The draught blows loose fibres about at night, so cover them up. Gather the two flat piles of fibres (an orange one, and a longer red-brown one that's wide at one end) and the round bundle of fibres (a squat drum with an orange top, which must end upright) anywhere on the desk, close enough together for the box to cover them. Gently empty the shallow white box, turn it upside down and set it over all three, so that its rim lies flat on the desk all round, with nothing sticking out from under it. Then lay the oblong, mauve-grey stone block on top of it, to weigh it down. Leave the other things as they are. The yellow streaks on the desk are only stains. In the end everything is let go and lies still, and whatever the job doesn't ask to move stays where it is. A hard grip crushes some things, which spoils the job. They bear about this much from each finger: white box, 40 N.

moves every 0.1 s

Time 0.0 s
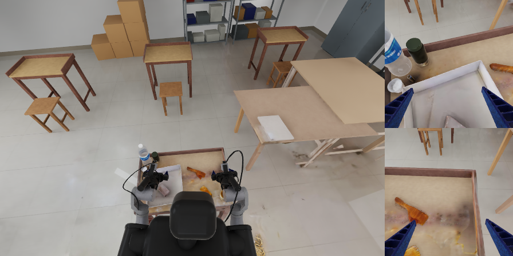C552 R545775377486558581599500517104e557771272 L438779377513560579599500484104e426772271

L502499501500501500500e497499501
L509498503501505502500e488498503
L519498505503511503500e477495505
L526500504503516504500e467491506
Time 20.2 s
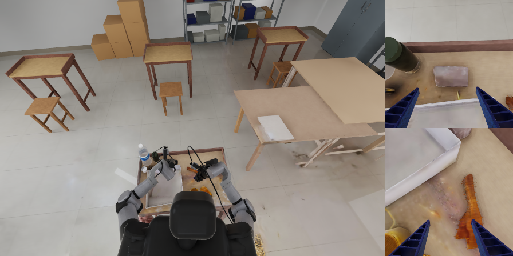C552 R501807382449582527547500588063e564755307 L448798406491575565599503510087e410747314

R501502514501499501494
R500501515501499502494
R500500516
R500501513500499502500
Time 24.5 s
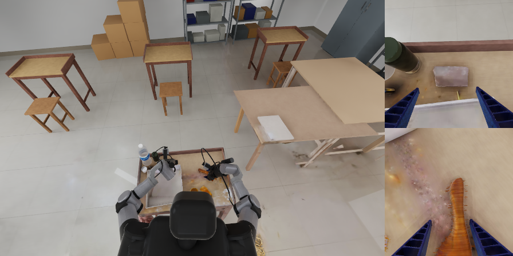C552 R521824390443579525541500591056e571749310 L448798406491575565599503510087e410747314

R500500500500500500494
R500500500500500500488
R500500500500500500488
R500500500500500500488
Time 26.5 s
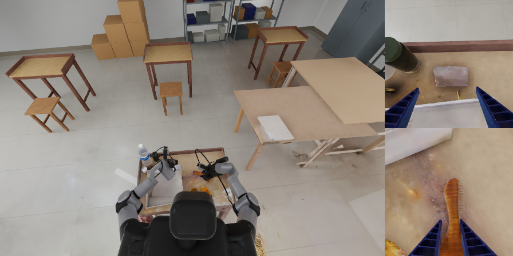C552 R511821386441579519532500595028e569748312 L448798406491575565599503510086e410747314

R492505498500497499500
R493504498
R492502499500498500500
R494503499
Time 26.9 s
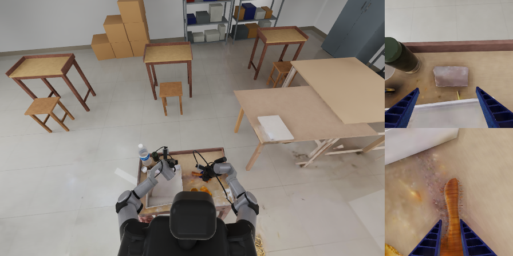C552 R509823386441579518529500596028e568748313 L448798406491575565599503510086e410747314

R493502499501498500500
R494502499
R494503499
R496502499e501495504
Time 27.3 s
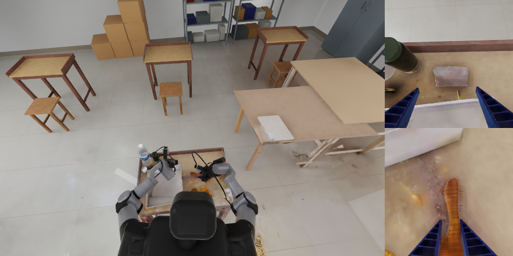C552 R507824385441579517528500596028e567748313 L448798406491575565599503510086e410747314

R498501499e502495504
hold
hold
hold
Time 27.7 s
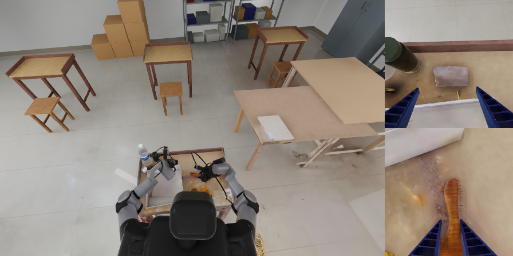C552 R507824385441579517528500596028e567747314 L448798406491575565599503510086e410747314

R499500500500499500525
R499500500500499500525
R499500499499499500516
hold
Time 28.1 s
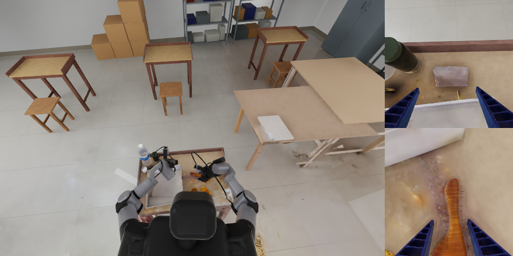C552 R507824385441579517527500596051e567747314 L448798406491575565599503510086e410747314

hold
hold
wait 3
R500491501
R500482501
